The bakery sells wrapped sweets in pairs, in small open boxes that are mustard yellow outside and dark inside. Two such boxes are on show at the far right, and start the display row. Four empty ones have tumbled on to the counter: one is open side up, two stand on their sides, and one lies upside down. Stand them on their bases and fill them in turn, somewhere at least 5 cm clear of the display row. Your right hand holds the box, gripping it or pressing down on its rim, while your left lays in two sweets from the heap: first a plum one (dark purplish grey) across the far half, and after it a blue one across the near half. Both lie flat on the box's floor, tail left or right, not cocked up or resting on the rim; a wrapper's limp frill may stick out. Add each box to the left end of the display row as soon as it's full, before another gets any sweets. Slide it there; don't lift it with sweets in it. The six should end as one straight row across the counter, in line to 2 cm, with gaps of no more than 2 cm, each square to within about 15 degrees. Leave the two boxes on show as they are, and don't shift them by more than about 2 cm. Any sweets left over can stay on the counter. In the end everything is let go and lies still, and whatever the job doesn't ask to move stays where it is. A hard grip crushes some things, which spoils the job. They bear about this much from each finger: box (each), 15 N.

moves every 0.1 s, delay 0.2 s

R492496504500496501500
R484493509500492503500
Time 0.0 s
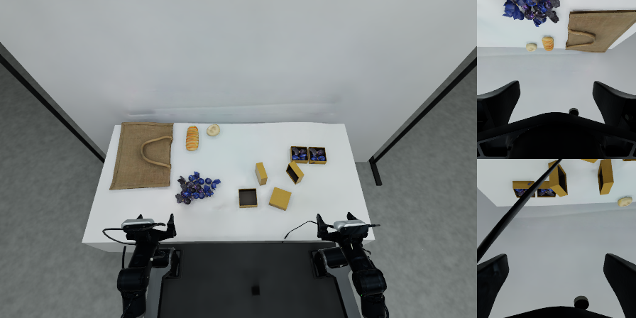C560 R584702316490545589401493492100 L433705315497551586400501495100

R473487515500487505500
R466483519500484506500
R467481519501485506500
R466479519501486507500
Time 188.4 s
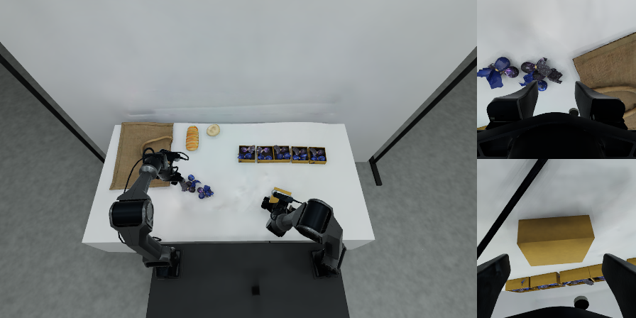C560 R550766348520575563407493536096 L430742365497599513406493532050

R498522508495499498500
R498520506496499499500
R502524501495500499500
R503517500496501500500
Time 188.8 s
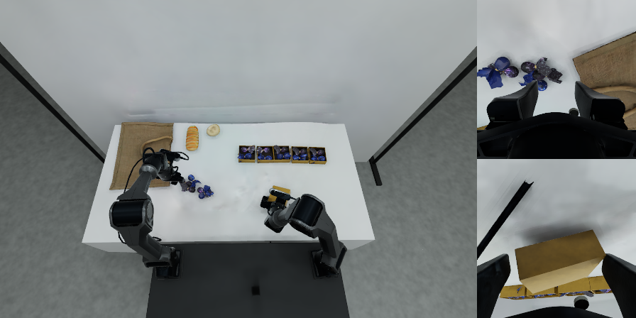C560 R550772351521576561406498535097 L430742366497599513406493532050

R498506503
R496501504501500502486
R496500503501500502486
R497500503501500501493
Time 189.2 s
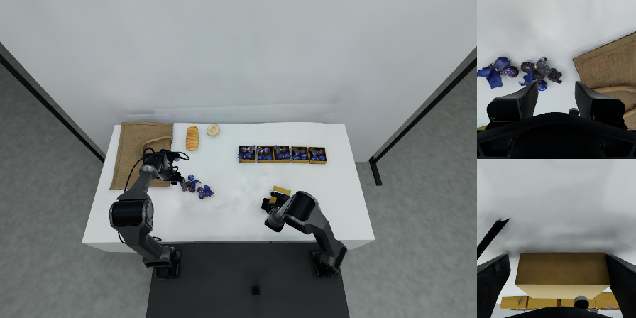C560 R552777350523579557406502535097 L430742366497599513406493532050

R497500503
R498500502
R498500502
R499493501
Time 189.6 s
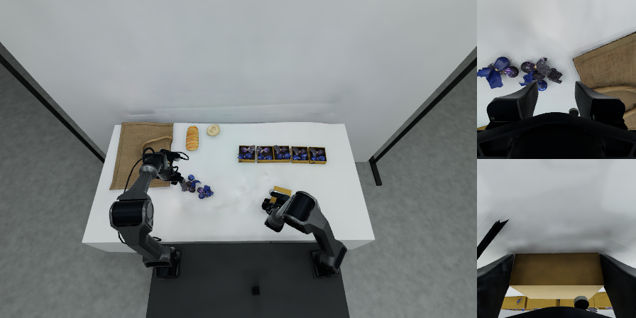C560 R551777351522579558406501535085 L430742366497599513406493532050

R499487501
R500483501
R500482500
R500487500
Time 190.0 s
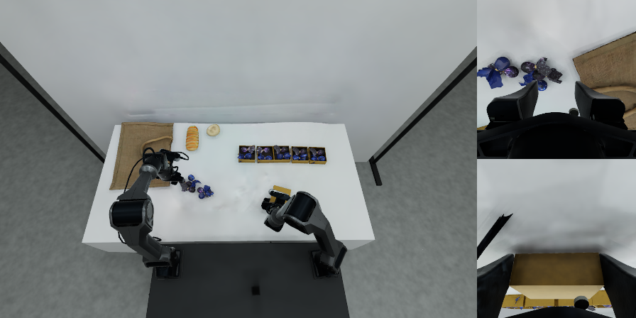C560 R551775351522578558406501534085 L430742366497599513406493532050

R501492499
R501495500
R500496500
R500496500
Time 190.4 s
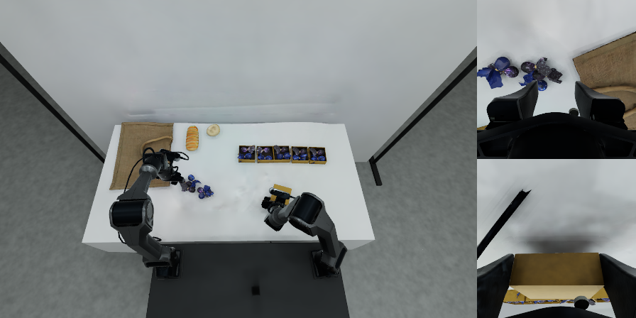C560 R551772351522578558406501534085 L430742366497599513406493532050

R500496500
R500497500
hold
hold
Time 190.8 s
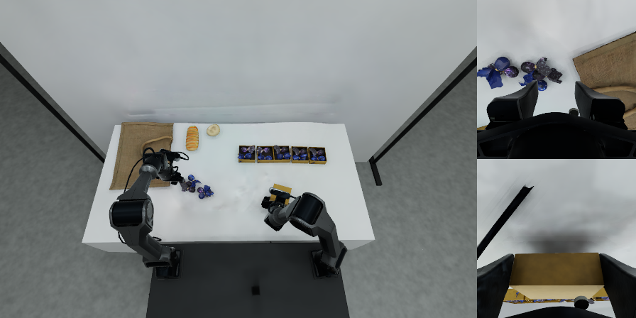C560 R550772351522578558406501534085 L430742366497599513406493532050

hold
hold
R501498500499502504500
R500496501498503507500
R501493501497506513500
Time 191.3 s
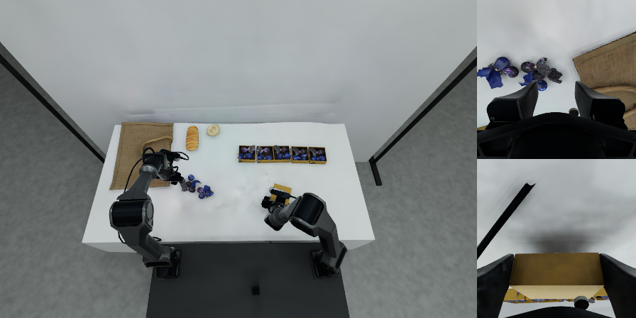C560 R550771351522579558406500535085 L430742366497599513406493532050

R501491501496507517500
R501489501496508520500
R500488501496508521500
R499486500496507521500
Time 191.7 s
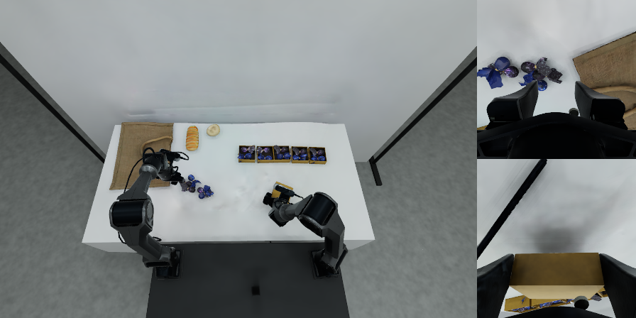C560 R550769352515582555409490541085 L430742366497599513406493532050

R499486499496507522500
R499486499495507522500
R499486498495508522500
R499488498494507521500
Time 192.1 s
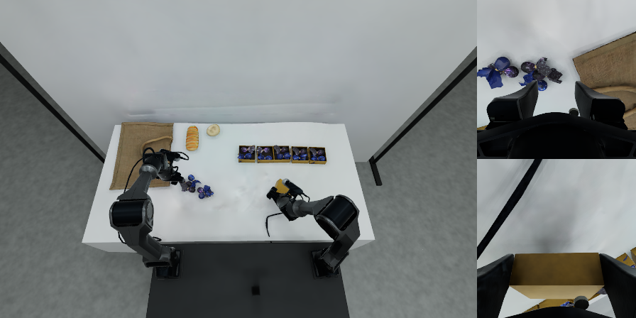C560 R550763354498586550421467552085 L430742366497599513406493532050

R499489498493507521500
R499491498491507520500
R498492498490507520500
R498493498489506520500
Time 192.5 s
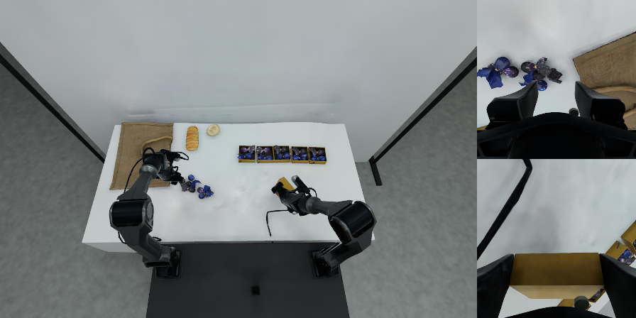C560 R551758355482587546438453563085 L430742366497599513406493532050

R497492499489506520500
R495491501488505520500
R495492502487505520500
R496494502486504519500
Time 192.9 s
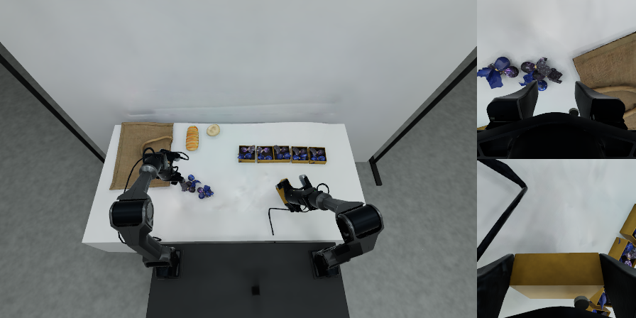C560 R552756354469587540454450573085 L430742366497599513406493532050

R496498500484503518500
R496500499482503517500
R497501498481502517500
R497503498480501517500
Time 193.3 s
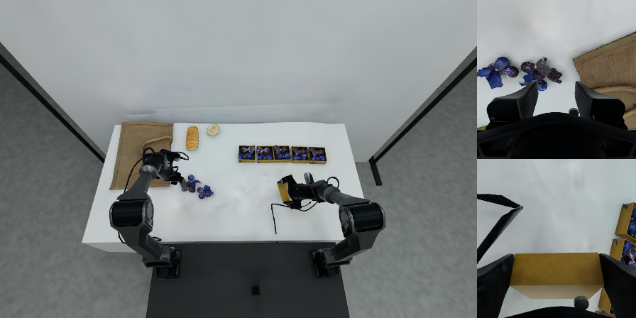C560 R551753356454583531470452583085 L430742366497599513406493532050

R497505498479499517500
R497506497478498516500
R498507496478497515500
R498510495478497514500
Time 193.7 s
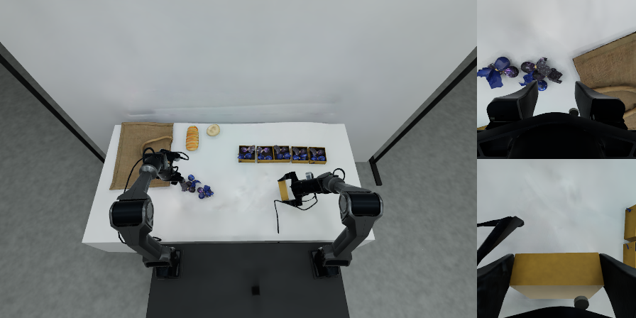C560 R551753357438577515482468593085 L430742366497599513406493532050

R499512495477496514500
R500513494479496512500
R501513493483496510500
R501512492486497507500
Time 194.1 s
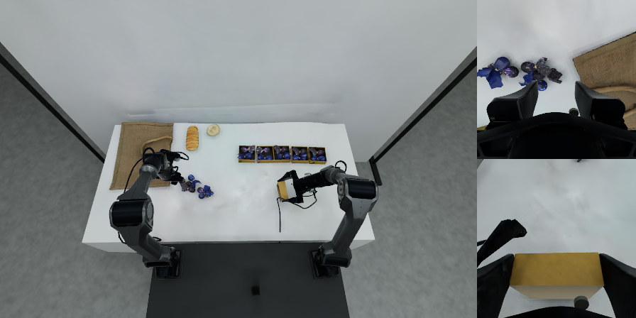C560 R551756358428570499483484597085 L430742366497599513406493532050

R500508493490498505500
R499507493493498503500
R499510493495498502500
R499512493496498501500
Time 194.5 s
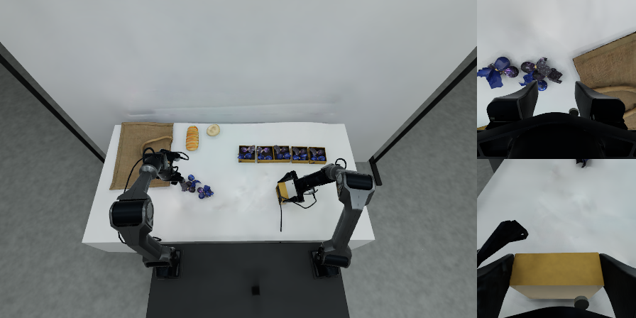C560 R551759358423563489482496598085 L430742366497599513406493532050

R499514493496498501500
R499514493497498501500
R500512493497498500500
R500511493497498500500
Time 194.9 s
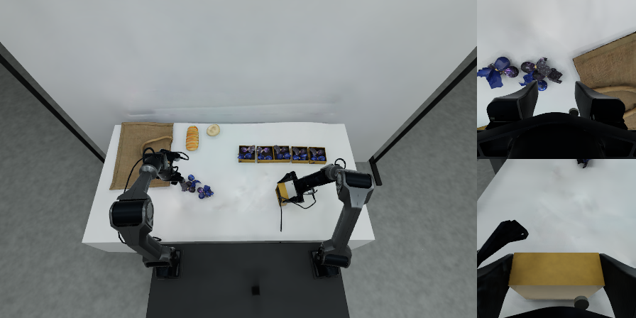C560 R551760358422561487482497598085 L430742366497599513406493532050

R500511493497499499515
R500511493497499499515
R500509493497498499508
R499504493
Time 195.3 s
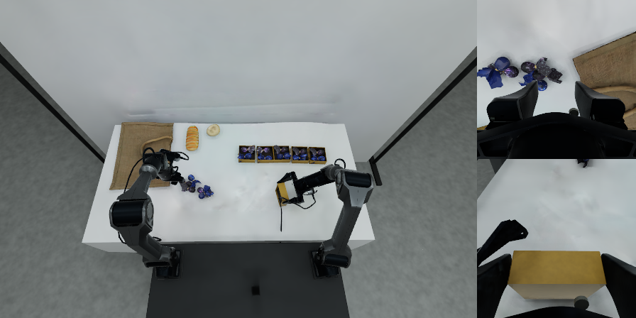C560 R551762358422561487482498598095 L430742366497599513406493532050

R498501495
R498499498
R498498499
R498498499
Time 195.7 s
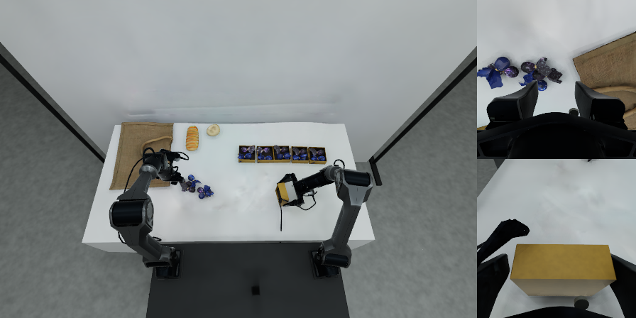C560 R552764357423562485481499598099 L430742366497599513406493532050

R498498499
R499499499
hold
hold
hold
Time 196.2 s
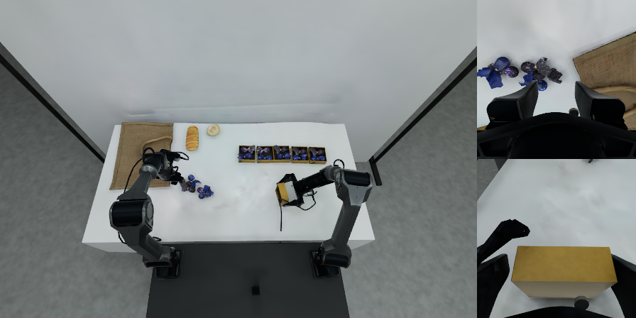C560 R552764356423561485481500598099 L430742366497599513406493532050

R504489501
R508478502
R509474502505494498500
R509475503510488496500
R507484504514484495500
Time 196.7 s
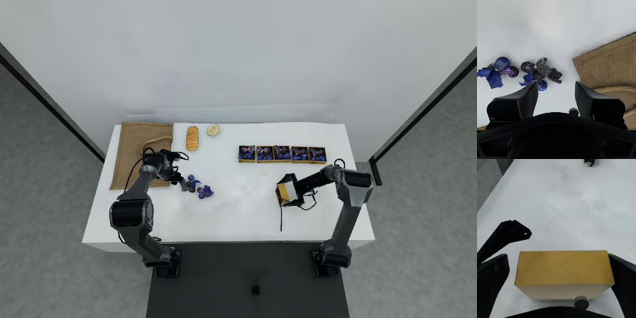C560 R552761355422561483479501598099 L430742366497599513406493532050

R504490504516482494500
R501494504516480494500
R500495504517479494500
R500495505517478495500
